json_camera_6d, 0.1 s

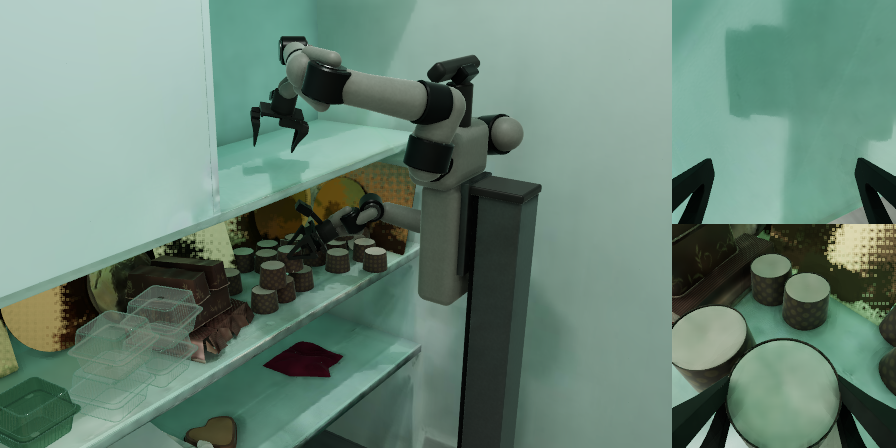R -121 74 1957, -87 49 5, -13 -33 94, 61. L -150 -192 1776, -25 84 47, 96 14 26, 89. Camera 858, 0 -94 -34
{"right": {"position": [-0.121, 0.074, 1.957], "rotation": [-0.477, -0.808, -0.347, -0.130, -0.325, 0.937], "gripper": 0.061}, "left": {"position": [-0.150, -0.192, 1.776], "rotation": [-0.153, -0.517, 0.842, 0.955, 0.141, 0.259], "gripper": 0.089}}

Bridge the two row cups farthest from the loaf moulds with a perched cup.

{"right": {"position": [-0.120, 0.085, 1.961], "rotation": [-0.478, -0.804, -0.355, -0.128, -0.336, 0.933], "gripper": 0.060}, "left": {"position": [-0.150, -0.192, 1.776], "rotation": [-0.153, -0.517, 0.842, 0.955, 0.141, 0.259], "gripper": 0.089}}
